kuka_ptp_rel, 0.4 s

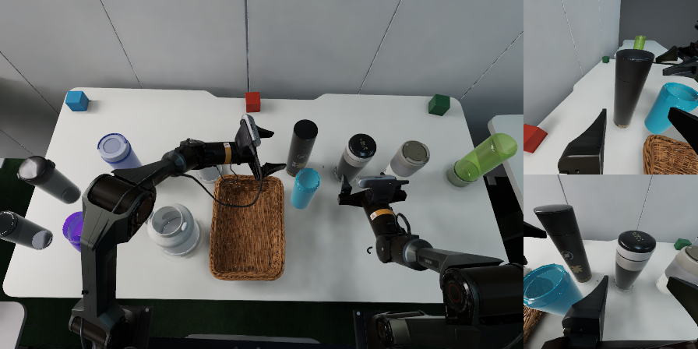R joints 7 90 -17 3 -45 -4, 355 -281 158, 90 6 -43, 7 -100 0, 95. L joints -22 128 -79 77 -48 -48, 433 -48 162, 27 -90 -34, -96 -29 0, 97. Camera 5 1 923, 42 -2 -91, 1 -100 2

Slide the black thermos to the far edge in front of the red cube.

R: PTP_REL {A1 0.05, A2 0.13, A3 -0.04, A4 0.03, A5 -0.07, A6 0.02}
R: GRIP(95.2)
L: PTP_REL {A1 -2.06, A2 3.65, A3 -5.45, A4 -0.20, A5 1.87, A6 -1.79}
L: GRIP(97.8)
